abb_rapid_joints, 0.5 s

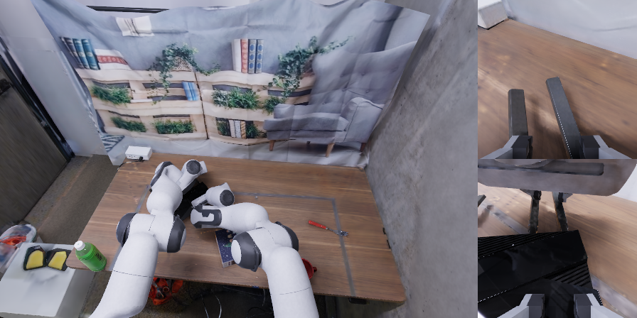R joints 16 69 19 -76 6 186 14, 720 146 42, 53 45 -72, 65 -76 0, 24. L joints -5 71 11 -60 28 158 -14, 845 274 49, 50 31 -81, 51 -86 -2, 36. Camera -40 -69 1144, 68 4 -73, 8 -100 1
T_ROB_R: MoveAbsJ [16.1,69.4,18.9,-76.4,6.4,186.1,13.9], vmax, fine, tool0;
T_ROB_R: g_MoveTo 23.7;
T_ROB_L: MoveAbsJ [-5.3,71.4,11.1,-59.8,28.4,157.9,-14.1], vmax, fine, tool0;
T_ROB_L: g_MoveTo 36.4;

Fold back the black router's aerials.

T_ROB_R: MoveAbsJ [16.2,70.0,18.7,-75.9,6.4,186.0,14.0], vmax, fine, tool0;
T_ROB_R: g_MoveTo 25.1;
T_ROB_L: MoveAbsJ [-4.8,73.2,10.7,-58.0,28.0,157.6,-13.7], vmax, fine, tool0;
T_ROB_L: g_MoveTo 35.9;
